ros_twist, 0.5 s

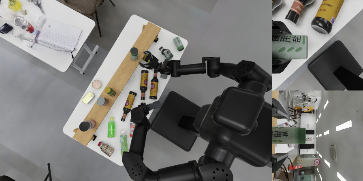R 554 -172 193, 96 10 27, 10 -99 0, 80. L 336 127 64, -15 -17 -97, -76 65 1, 50. Camera 397 176 1124, 7 -12 -99, -86 -51 0

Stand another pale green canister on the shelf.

right_twist: {linear: {x: 0.000, y: 0.000, z: 0.000}, angular: {x: 0.00, y: 0.00, z: 0.00}}
right_gripper: {position: 0.080}
left_twist: {linear: {x: -0.001, y: 0.000, z: 0.027}, angular: {x: 0.00, y: 0.00, z: 0.00}}
left_gripper: {position: 0.031}
